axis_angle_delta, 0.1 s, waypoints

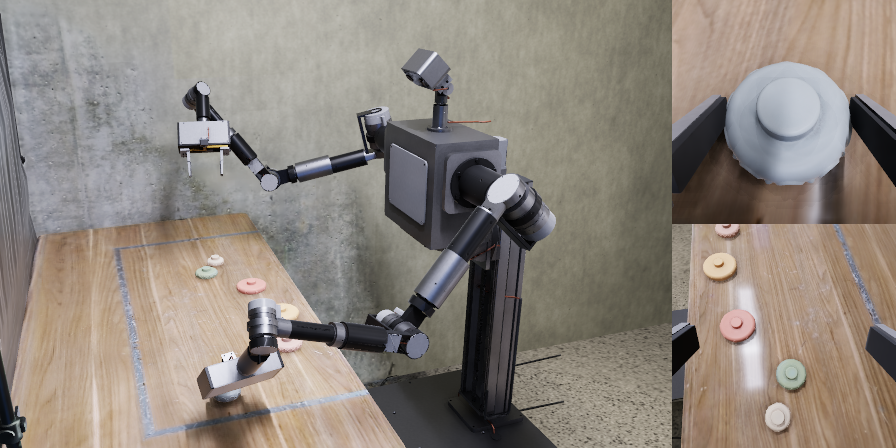R 646 -327 314, 12 70 -71, 99 -17 0, 82. L 737 359 27, 13 -69 -71, -98 -19 0, 60. Base. Head 0 46. Camera 935 1595 849, -32 -88 -34, -94 34 0

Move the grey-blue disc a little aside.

right position: -0.1 0.0 0.0; rotation: 0.72 -0.65 0.25 0.3
left position: 0.0 0.0 1.3; rotation: -0.66 0.74 -0.15 0.2; gripper: 1.9
base: 0.0 0.0 0.0
